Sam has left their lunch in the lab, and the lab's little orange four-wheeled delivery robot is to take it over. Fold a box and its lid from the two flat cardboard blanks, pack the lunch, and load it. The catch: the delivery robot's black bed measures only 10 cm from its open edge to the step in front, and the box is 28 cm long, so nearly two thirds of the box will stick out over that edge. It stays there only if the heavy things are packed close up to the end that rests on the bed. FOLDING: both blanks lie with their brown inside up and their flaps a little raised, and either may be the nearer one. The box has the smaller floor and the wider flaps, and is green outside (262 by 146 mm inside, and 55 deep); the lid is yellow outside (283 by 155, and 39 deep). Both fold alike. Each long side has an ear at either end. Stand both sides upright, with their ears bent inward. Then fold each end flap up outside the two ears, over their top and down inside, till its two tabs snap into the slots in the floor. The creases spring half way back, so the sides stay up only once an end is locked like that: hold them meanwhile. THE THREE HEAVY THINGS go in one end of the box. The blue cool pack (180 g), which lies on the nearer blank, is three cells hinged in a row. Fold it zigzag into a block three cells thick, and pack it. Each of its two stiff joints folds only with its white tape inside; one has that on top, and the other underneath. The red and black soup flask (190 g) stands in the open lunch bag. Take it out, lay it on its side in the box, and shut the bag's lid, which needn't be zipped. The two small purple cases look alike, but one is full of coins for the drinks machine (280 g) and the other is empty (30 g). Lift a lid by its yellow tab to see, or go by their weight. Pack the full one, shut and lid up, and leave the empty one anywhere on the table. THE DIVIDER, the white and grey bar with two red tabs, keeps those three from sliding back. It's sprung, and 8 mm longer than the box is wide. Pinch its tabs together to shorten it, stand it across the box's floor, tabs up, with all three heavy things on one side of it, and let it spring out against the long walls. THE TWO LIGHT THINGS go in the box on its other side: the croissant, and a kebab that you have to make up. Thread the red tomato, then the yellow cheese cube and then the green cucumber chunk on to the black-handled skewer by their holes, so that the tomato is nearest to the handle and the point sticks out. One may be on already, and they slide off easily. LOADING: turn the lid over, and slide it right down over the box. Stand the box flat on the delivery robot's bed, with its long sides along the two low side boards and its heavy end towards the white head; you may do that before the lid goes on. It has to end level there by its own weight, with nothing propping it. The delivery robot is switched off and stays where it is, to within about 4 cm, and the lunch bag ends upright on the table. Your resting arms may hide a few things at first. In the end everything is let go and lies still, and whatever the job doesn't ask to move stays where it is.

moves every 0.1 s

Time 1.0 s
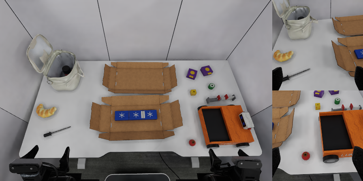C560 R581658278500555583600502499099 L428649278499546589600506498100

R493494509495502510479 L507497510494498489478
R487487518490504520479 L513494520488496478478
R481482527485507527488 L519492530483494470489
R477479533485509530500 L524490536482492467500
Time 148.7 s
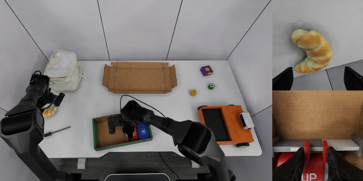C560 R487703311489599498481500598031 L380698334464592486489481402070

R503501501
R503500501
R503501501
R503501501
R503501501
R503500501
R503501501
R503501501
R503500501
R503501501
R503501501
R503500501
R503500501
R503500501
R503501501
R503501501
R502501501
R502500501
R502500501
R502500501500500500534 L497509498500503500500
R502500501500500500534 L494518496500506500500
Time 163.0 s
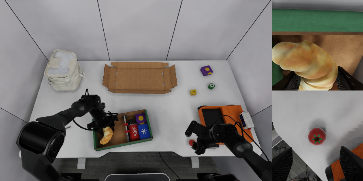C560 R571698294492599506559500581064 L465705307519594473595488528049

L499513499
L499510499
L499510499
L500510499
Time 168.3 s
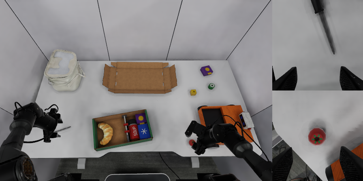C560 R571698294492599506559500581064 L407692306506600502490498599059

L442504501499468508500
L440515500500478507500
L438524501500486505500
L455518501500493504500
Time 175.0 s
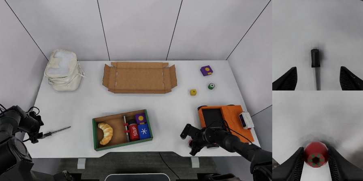C560 R570712295491599506559500581032 L386699305498600502464498593059

R500500500500500500495
R500500500500500500506
hold
hold
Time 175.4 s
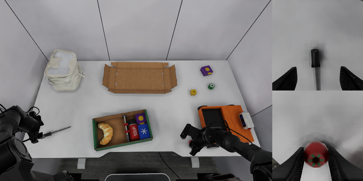C560 R570712295491599506559500581032 L386699305498600502464498593059

hold
L500510498500499500495
L500519497500497500495
L500518497500497500494
L502519496499497500494
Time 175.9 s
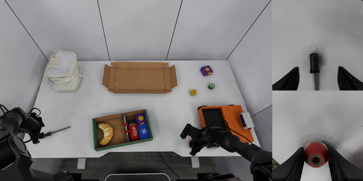C560 R570712295491599506559500581032 L385703305498600502463497593051

L502518497499497499494
L502519496499498499494
L503514496499499499494
L503512496500499499494
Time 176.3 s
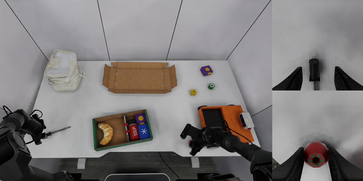C560 R570712295491599506559500581032 L385708305498600502462497592043

L503511497
L503512497
L504512497
L504512497
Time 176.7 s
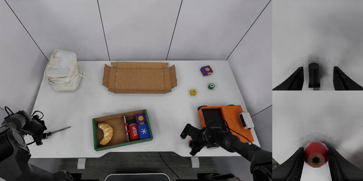C560 R570712295491599506559500581032 L384711305497600502461497592040

L504511497
L505508497
L505505497
L505503497
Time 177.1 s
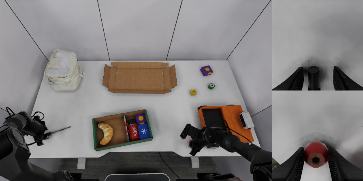C560 R570712295491599506559500581032 L384712305497600502461497592040

L505503497
L505503497
L505503497
L505503497
L505502497
L504502498
L503501499
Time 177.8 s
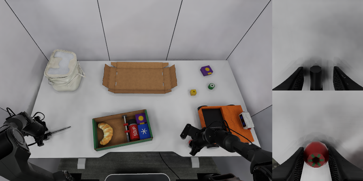C560 R570712295491599506559500581032 L385713304498600502461498592040

L502501499
L502501499
L502501499
L502501499
L502501499
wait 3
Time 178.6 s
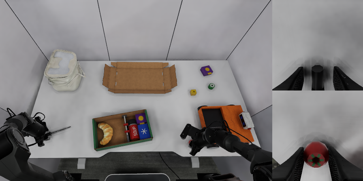C560 R570712295491599506559500581032 L385713304498600502461498592040

L500499500500500500460
L500499500500500500460
L500500500500500500475
L500500501500500500486
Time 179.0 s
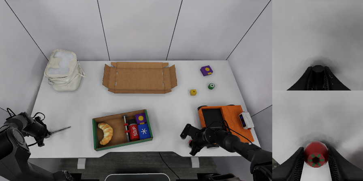C560 R570712295491599506559500581032 L385713304498600502461498592015

L500499500500500500486
L500499500500500500486
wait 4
R500483500 L500487501502500494490
R499465501 L501475501505500488490
R490456505498506503500 L504464502507500483490
R481455509497511505500 L507456504509501481490
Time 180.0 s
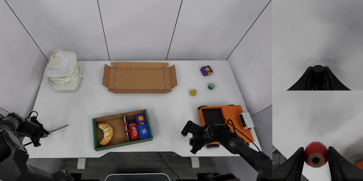C560 R568703296489599507561501579032 L386707304511599506460499591015

R474463512495519511500 L528462508507503486490
R469468514493526515500 L548469511505505490490
R467472514492531518500 L563478514503506494490
R466474515491534520500 L571484513502507494490
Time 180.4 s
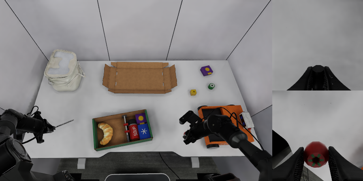C560 R558693301476597506579516559032 L399698308522597511465497594015

R467476514488534520500 L573488512502508494490
R467476515486533521500 L573488511502508493490
R467475515484531522500 L572488512502509493490
R467475515483530522500 L571488512502510493490
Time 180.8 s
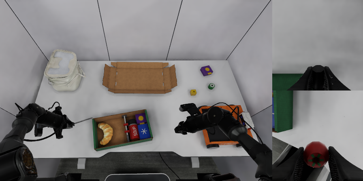C560 R549688305460591504588538528032 L420695312529595510474497597015

R467475515481528522500 L571488513502510493490
R467474515480527522500 L571488513502510493490
R467474515479525523500 L570487515503509493490
R467473515478524523500 L570487518503509493490
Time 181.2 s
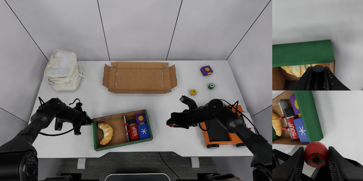C560 R537680310439579502578561486032 L446692315538592506489498599015

R467472515476522523500 L570488518501507493490
R467472516475520523500 L571489518500506493490
R467473515475518522500 L571489517500505492490
R467474514476516522500 L571489517500504492490
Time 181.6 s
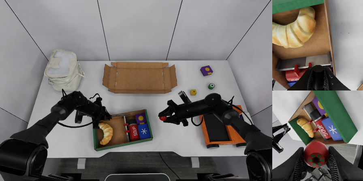C560 R527674315423563500556568452032 L469690320545589502498499600015

R467478512479512519500 L549491512500501494490
R466482510481509517500 L526494508500499497490
R466492505488505512500 L509496505
R466500502493502508500 L504497505
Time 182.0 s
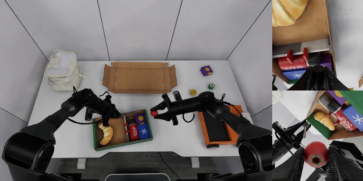C560 R517672318414551498539563433032 L477689322548588501499500600015

R476501501498500504500 L503497504
R488499502 L503497504
R495496502 L503497504
R498495502 L503497504
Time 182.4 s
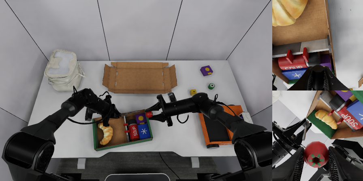C560 R513673318413550497538562432032 L477689322548588501499500600015

R498495502 L503497504
R499495502 L503497504
R499495502 L502498503
R499495502 L501499502
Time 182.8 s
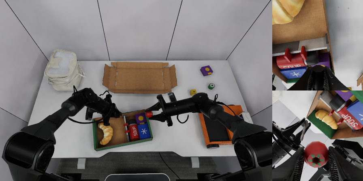C560 R513673318413550497538562432032 L478688323548588502498499600015

R498495502
R498495502
R499495502
R499495502
R499495502
R499495502
R499496501
R498496501
R499496501
R499496501
R499496501
R499496501
R499496501
R499496501
R499496501
R499496501
R499496500
R499497500
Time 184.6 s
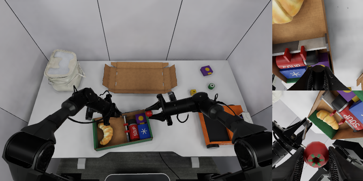C560 R512672318413549498538564433032 L478688323548587502498499600015

R499498499
R499498499
R497495504501502498500
R495494509502504497500
R495493512503506495500
R496494511504506495500
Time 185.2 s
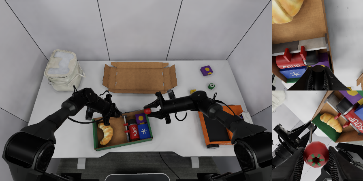C560 R511671321414551501536563432032 L478688323548587502498499600015

R497494508504505495500
R496497505503503496500
R495499504502502497500
R494500503501501498500
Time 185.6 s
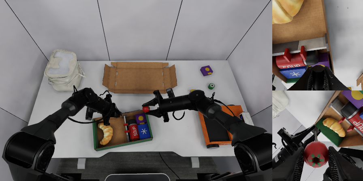C560 R509671323416554506536564432032 L478688323548587502498499600015

R495500503501501498500
R497501502
R499502501
R500502500
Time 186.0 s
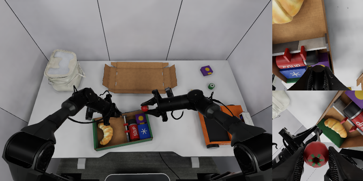C560 R508670324416554507536565433032 L478688323548587502498499600015

R500502500
R501502500
R501502500
R501502500
R501502500
R501502500
R501502500
hold
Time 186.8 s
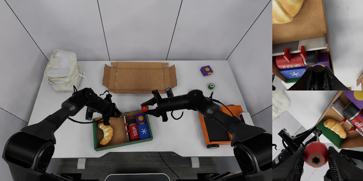C560 R508671324417555507536564433032 L478688323548587502498499600015

hold
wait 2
R498501500
R497502500
R496503500
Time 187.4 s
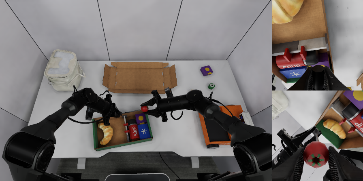C560 R508671323417555507537564433032 L478688323548587502498499600015

R496504501
R497502501
R498501501
hold
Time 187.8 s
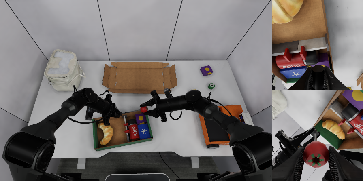C560 R507672323417556507538564433032 L478688323548587502498499600015

hold
hold
hold
hold
hold
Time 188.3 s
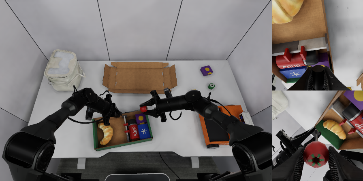C560 R507672324417555507537564433032 L478688323548587502498499600015

hold
hold
R498501500
R496503500
R491505500
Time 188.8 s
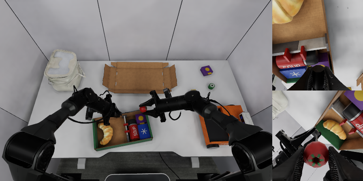C560 R506672323417555507537564433032 L478688323548587502498499600015

R488506500
R485508501
R484508501
R485507502
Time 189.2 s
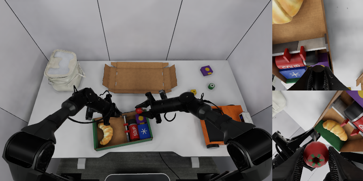C560 R501675323417555507537564432032 L478688323548588502498499600015

R487506502
R490505502
R493503502
R492503501 L502499499
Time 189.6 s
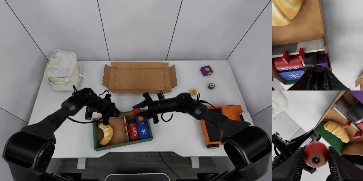C560 R499677323417555508536564433032 L477689324548588503497498600015

R490504500 L503499498
R489505499 L503498498
R487506499 L504498497
R489505498 L506497496
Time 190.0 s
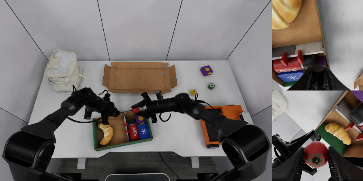C560 R497678324417555509536564432032 L476689325547588504497498600015

R491504497 L507497496
R494502497 L507497496
R496501497 L506497496
L502498498
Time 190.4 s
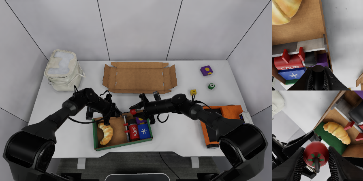C560 R495679323417556507537564432032 L478689324548588503498498600015

L500498499
L500498499
hold
hold
L500498499
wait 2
R500499501500500500521
R500499501500500500521
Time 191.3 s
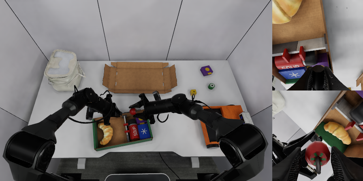C560 R495678323417555507537564433045 L478688324548588502498498600015

R500500500500500500512
hold
hold
hold
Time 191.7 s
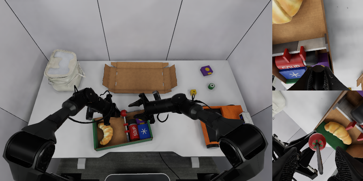C560 R495678324417555508537564433051 L478688323548588502498499600015

R504499499
R506498499
R515492498
R523487496
R533481495
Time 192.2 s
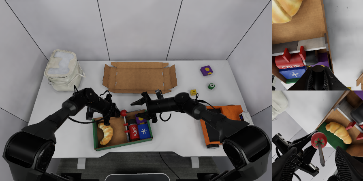C560 R499675324417555509536565433051 L478688323548588502498499600015

R537479492
R544478492499499499500
R549478492500499498500
R555493502506498490500
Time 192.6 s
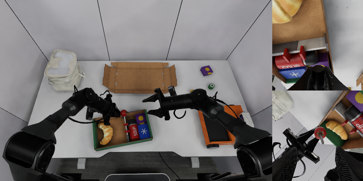C560 R510668325417555510536566434051 L478688323548588502498499600015

R558508511512498482500
R560522520517497474500
R561526527521495470500
R563528534522494468500
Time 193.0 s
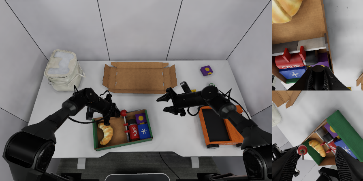C560 R530673331433572518556565449051 L478688323548588502498499600015

R565529537522493467500
R566530537519491467500
R566532536517490467500
R566531536515488467500
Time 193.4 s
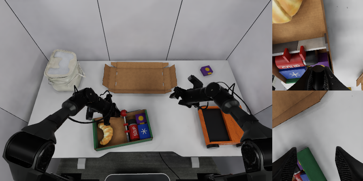C560 R547681341454584528578553466051 L478688323548588502498499600015

R566531536514487466500
R566530536512485467500
R567529536511484467500
R566529536510483468500
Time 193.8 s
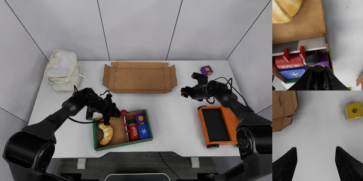C560 R567692352479591535595527486051 L478688323548588502498499600015

R566528536509482468500
R546518525506487478500
R526508514504493488500
R511501506502497495500
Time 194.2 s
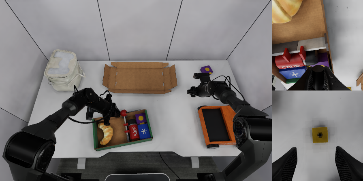C560 R581699360497592539600502503051 L478688323548588502498499600015

R506499504
R505499504
R505499503
R505499502
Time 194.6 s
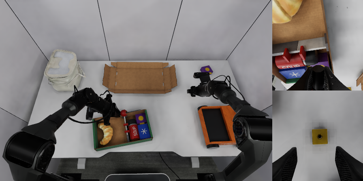C560 R582699361497592540600502504051 L478688323548588502498499600015

R505500502
R505500502
R505500502
R505500502
R505500502
R505500502
R504499502
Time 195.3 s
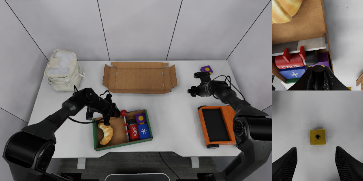C560 R583699361498592540600501504051 L478688323548588502498499600015

R502499501
hold
hold
R501509505
R501517509500498500500
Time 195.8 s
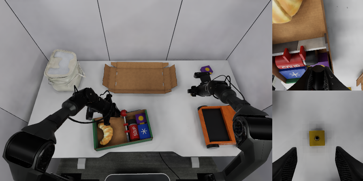C560 R583699362498591541600500504051 L478688323548588502498499600015

R501516508
R500515507
R499513508
R498513508
